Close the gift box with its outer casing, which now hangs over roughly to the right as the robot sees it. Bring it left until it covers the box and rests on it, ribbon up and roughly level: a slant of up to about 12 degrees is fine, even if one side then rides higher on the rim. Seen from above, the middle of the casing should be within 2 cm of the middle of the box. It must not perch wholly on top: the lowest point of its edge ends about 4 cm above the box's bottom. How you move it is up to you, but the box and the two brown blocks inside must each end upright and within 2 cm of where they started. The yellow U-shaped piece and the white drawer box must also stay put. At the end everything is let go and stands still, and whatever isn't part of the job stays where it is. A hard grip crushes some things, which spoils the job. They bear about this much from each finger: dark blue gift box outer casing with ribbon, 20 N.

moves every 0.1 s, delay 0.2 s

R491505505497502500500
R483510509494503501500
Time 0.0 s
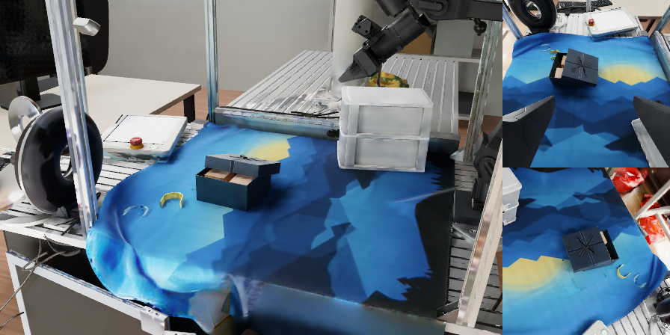C524 R554576545430566526534500594086

R470519515490506501500
R462525519487507501500
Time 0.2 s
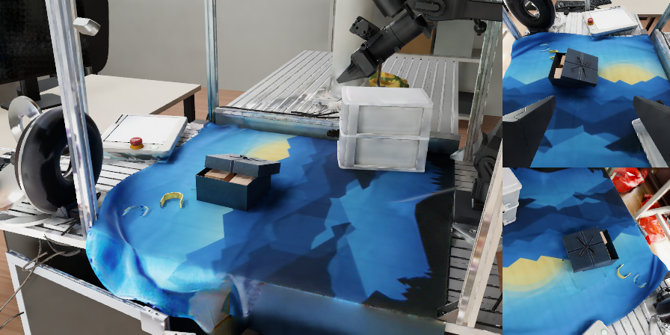C524 R550579548431568525538504593086

R458528521485508502500
R459528521485508502500
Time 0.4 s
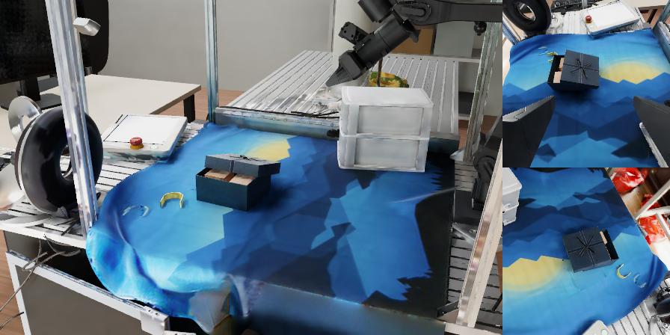C524 R544584551432569524542510590086

R459530520485509502500
R460531521485509502500
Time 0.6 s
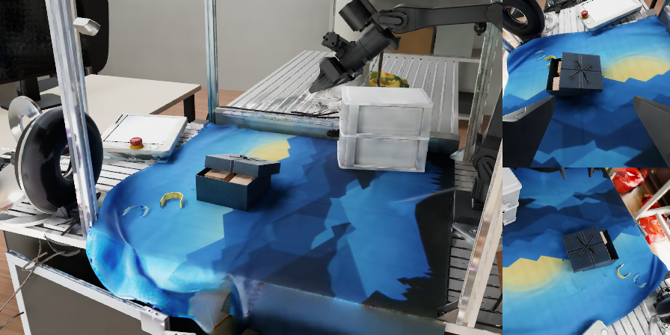C524 R534591556432571520548523585086

R461532521485509502500
R461532520486508502500
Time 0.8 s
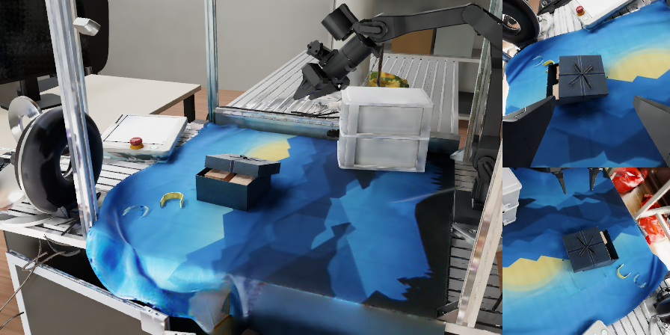C524 R526598560433572517554532578086

R461533519486508502500
R461533518485508502500
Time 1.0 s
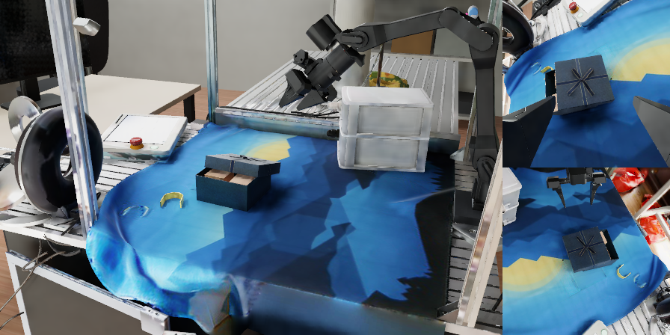C524 R520604563434573515558537573086

R463534519485508502500
R463534519485508502500
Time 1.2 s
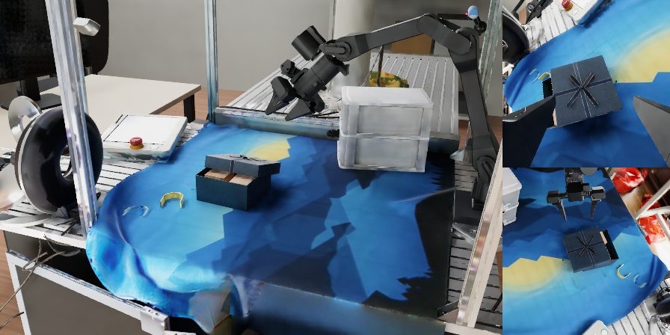C524 R511613568434574511562546563086

R465533517486508501500
R468531516487508501500
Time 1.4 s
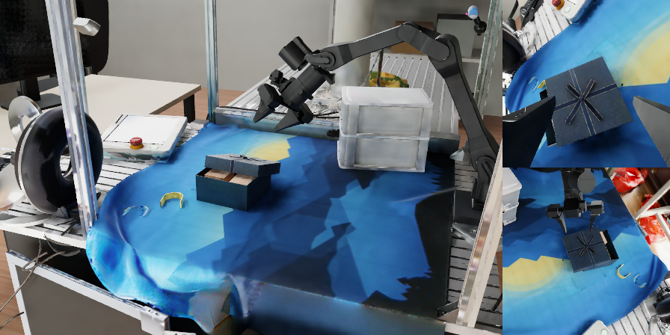C524 R504621572434575508566553554086

R478521511491505501500
R486514506495503501500
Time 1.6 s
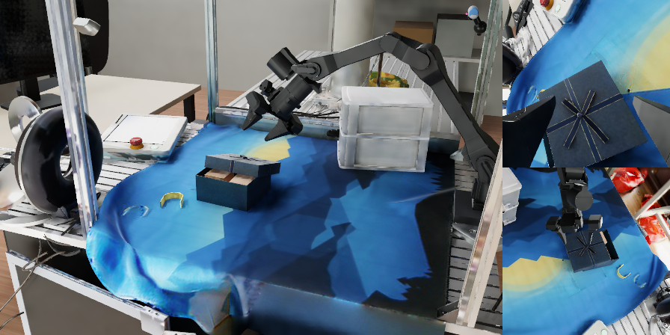C524 R499626574434575506568556547086

R493505502
R497500500
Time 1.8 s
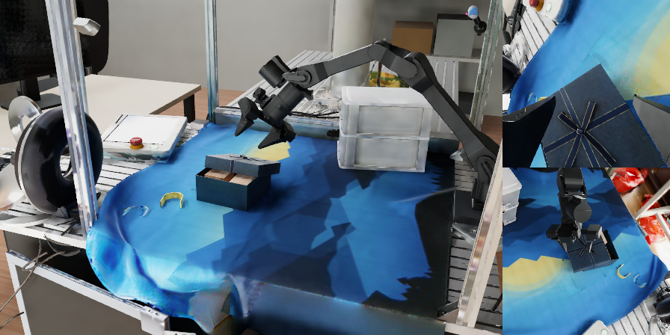C524 R497629575434575504569558543086

hold
R500498499
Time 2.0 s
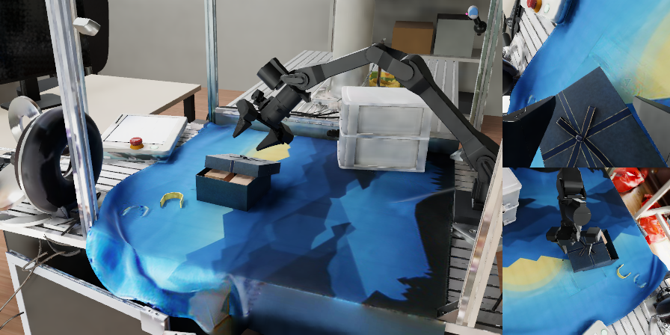C524 R496630575434575505569559542086

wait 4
R497504501
R494508504
R491516505
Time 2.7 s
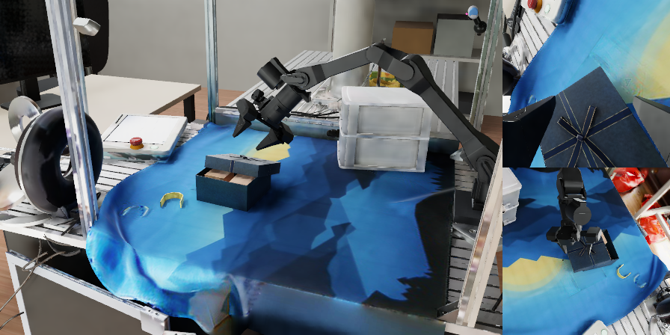C524 R495630576434575505569559542086

R490523505
R492519502
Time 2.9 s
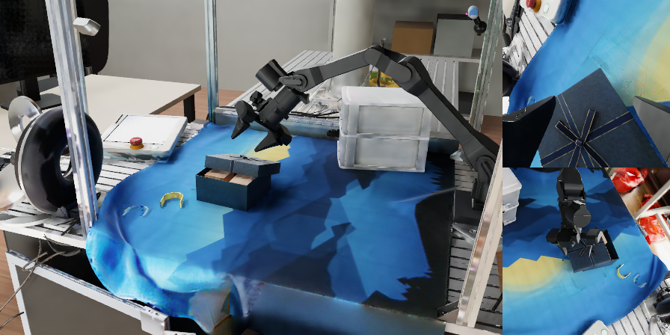C524 R494634577434575505569559542086

R493513497
R493501492
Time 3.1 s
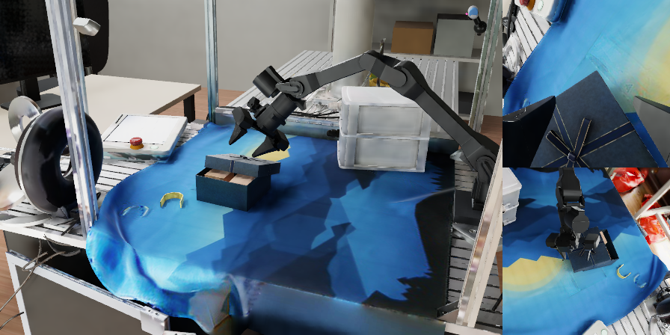C524 R493638577434575504569559542086

R493493488
R494490486
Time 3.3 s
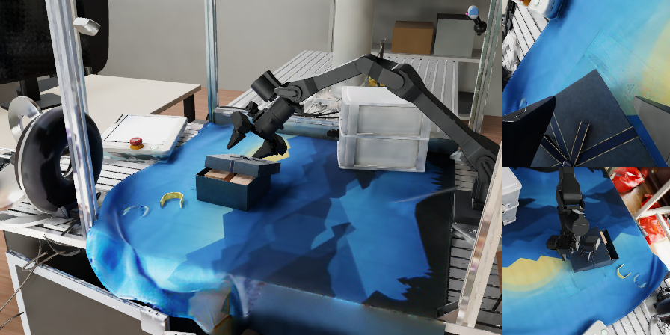C524 R491638575434575504569559542086

R494489486
R493491485
